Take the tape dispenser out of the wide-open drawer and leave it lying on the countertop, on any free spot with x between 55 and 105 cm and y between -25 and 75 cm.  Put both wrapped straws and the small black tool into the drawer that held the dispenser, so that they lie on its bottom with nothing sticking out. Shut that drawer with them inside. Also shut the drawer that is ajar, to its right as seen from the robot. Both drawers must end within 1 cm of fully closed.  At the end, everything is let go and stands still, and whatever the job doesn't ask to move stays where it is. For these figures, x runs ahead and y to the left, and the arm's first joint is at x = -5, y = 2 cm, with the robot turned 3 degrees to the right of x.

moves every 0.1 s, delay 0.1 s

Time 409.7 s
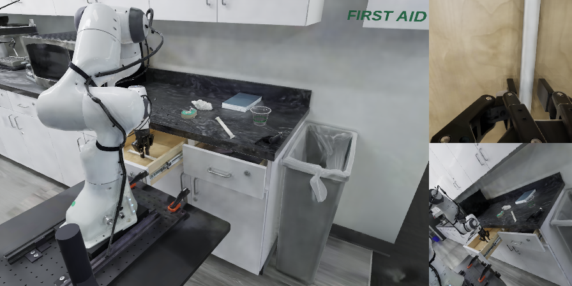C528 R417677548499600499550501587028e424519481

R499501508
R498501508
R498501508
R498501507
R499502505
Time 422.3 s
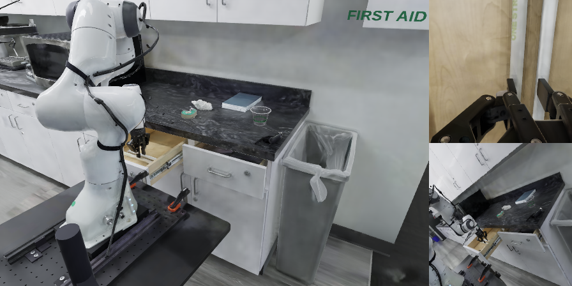C528 R414672544500600500550499586028e422514477

R572430474499485500500
R577438470499481501500
R577446467499478501500
R575453468499475502500
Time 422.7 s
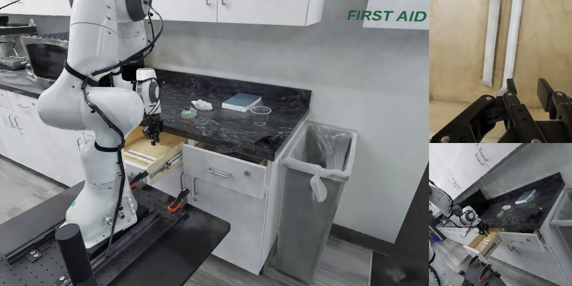C528 R436654541502600501539499592028e431502466

R574457469499473502500
R574461471499471502500
R574464473499470502500
R574467474499469502510
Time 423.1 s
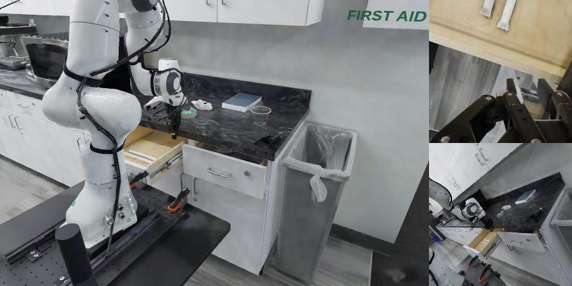C528 R462644535501600500516499599028e441496456

R573469476499469502510
R574470479499469502512
R574472482500469502505
R575474483500469502505
